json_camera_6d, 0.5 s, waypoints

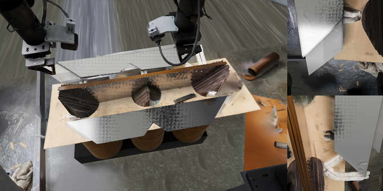R 109 -154 559, -2 41 91, -18 -90 40, 98. L -276 -115 539, -1 41 91, 19 90 -40, 98. Camera 532, -2 -56 -83
{"right": {"position": [0.109, -0.154, 0.559], "rotation": [-0.983, 0.159, -0.091, -0.183, -0.897, 0.403], "gripper": 0.098}, "left": {"position": [-0.276, -0.115, 0.539], "rotation": [0.982, -0.172, 0.082, 0.191, 0.897, -0.398], "gripper": 0.098}}

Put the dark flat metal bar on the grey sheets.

{"right": {"position": [0.110, -0.151, 0.563], "rotation": [-0.982, 0.167, -0.088, -0.188, -0.890, 0.415], "gripper": 0.098}, "left": {"position": [-0.276, -0.117, 0.538], "rotation": [0.981, -0.173, 0.083, 0.192, 0.899, -0.394], "gripper": 0.098}}
